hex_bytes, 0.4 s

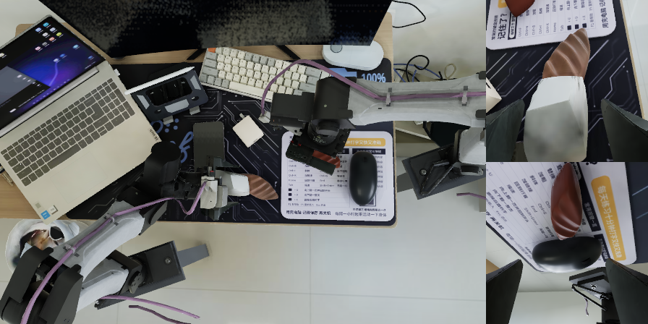R 93 889 144, -4 99 -15, 41 15 90, 86. L -126 925 80, 91 41 1, -6 16 -99, 80. Camera 1724, -11 98 14, 99 12 0

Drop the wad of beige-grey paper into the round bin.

4C95FC7B27027342A400C71C80986F800800800138
